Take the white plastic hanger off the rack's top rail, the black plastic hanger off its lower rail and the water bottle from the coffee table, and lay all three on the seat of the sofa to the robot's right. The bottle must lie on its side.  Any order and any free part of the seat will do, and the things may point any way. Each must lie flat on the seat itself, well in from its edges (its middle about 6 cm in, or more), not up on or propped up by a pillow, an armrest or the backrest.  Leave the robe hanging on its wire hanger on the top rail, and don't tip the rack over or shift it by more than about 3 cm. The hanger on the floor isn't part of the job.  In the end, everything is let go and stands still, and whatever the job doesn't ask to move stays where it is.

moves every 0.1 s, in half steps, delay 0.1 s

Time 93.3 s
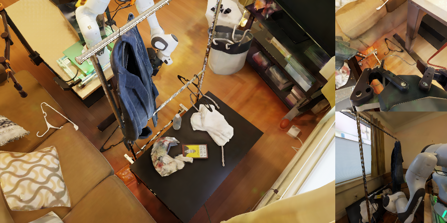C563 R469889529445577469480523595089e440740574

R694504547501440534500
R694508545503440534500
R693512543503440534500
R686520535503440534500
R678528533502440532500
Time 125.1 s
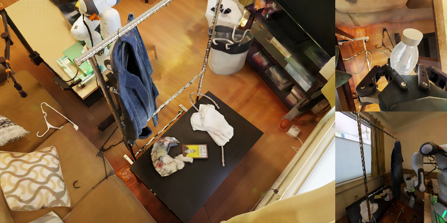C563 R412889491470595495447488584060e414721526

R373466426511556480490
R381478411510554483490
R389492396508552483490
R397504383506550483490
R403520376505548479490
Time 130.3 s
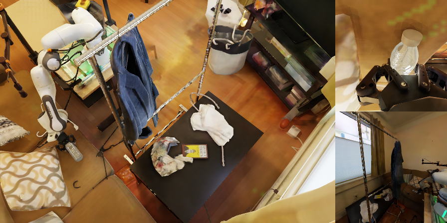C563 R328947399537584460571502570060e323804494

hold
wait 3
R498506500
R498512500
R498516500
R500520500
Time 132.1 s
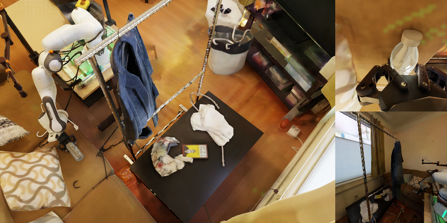C563 R328950401538584461572499569060e325806493

R500500500
hold
hold
R502502500500498500529
R502502502500498500529
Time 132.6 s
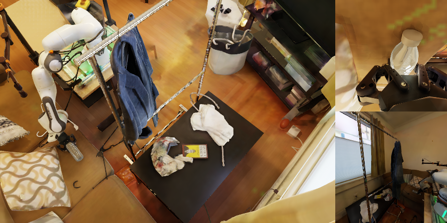C563 R328950400538584461573499569060e325806493

R502502502500498500529
R500502500500498502522
R500504502500498502513
R502506502500498502505
R502506502
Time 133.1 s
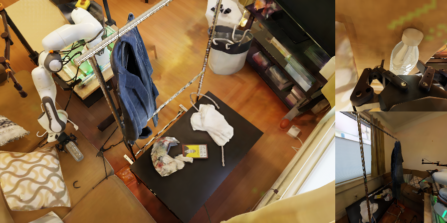C563 R328949400538584461572499569089e325805493

R500504502
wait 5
R496474503
R493448507
R502420512
R513398518
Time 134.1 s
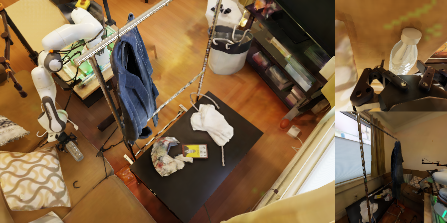C563 R328948401538584462572499570089e325803493

R543390522
R568390527
R585398531
R587408533
R562432528
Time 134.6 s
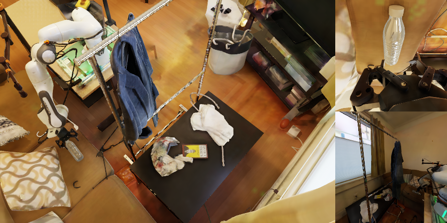C563 R336932402538584461572499569089e322787494

R533456522
R510472513
R499482506
R496486501
R497488496
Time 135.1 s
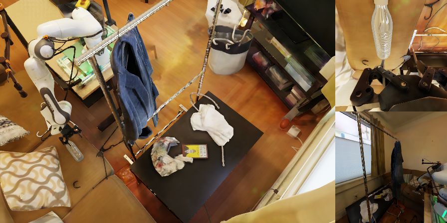C563 R342926406538585463571499570089e322780494

R499488494
R501490496
R501494496
hold
hold
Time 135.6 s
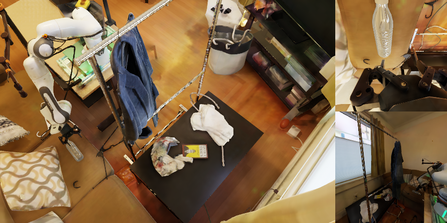C563 R342924405538584462572499569089e321779495

hold
hold
hold
hold
hold
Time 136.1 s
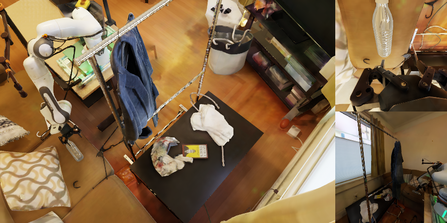C563 R342924405538584461572499569089e321779495

hold
hold
hold
hold
hold
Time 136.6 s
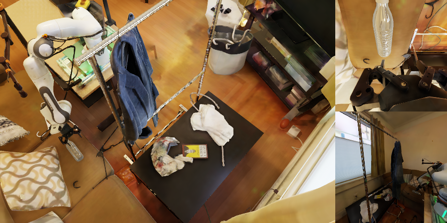C563 R342924405538584462572499570089e321779495

hold
hold
hold
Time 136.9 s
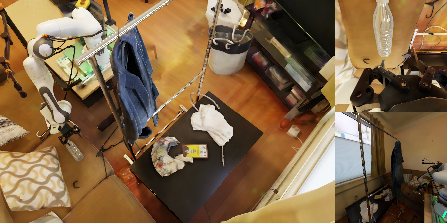C563 R342924405538584462572500570089e321779495

hold
hold
hold
hold
hold
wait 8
done
